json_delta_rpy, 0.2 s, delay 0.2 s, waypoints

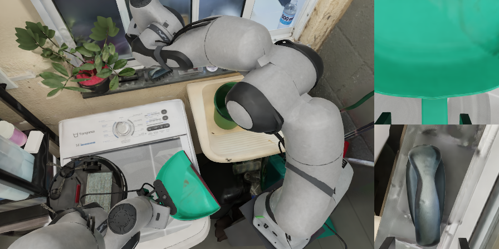R 730 -268 226, 20 -19 -96, 98 -1 21, 55. L 252 43 41, 15 -21 -97, -99 1 -16, 60. Camera 64 15 987, 39 -24 -89, -52 -85 0

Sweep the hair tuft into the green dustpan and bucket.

{"right": {"position": {"x": -0.7, "y": 0.3, "z": 0.7}, "rotation": {"roll": 0.2, "pitch": -0.2, "yaw": -0.3}, "grip": 0.63}, "left": {"position": {"x": -3.4, "y": 8.9, "z": -9.0}, "rotation": {"roll": 0.7, "pitch": 1.4, "yaw": 1.4}}}
